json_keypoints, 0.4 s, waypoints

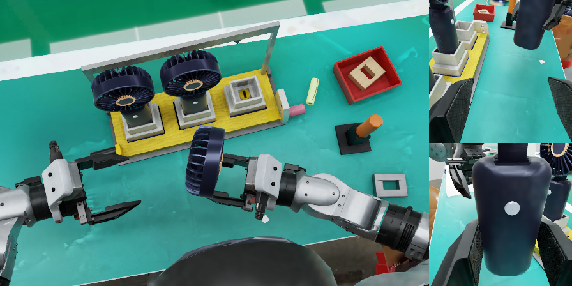R 200 16 144, 34 94 -4, 94 -35 -3, 40. L 213 126 135, 13 -95 -28, -98 -16 10, 65. Camera 98 16 731, 24 -4 -97, -17 -99 0
{"right": {"points": [158.2, -97.1, 148.2, 171.3, 25.9, 144.7, 227.8, 5.1, 142.7]}, "left": {"points": [197.8, 240.2, 169.3, 171.0, 119.4, 139.3, 254.9, 133.0, 131.1]}}

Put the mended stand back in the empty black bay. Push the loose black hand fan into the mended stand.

{"right": {"points": [181.7, -118.2, 147.0, 273.8, -41.1, 154.3, 285.4, -57.4, 153.1]}, "left": {"points": [197.0, 241.5, 169.8, 170.9, 120.6, 139.0, 255.1, 135.0, 130.8]}}
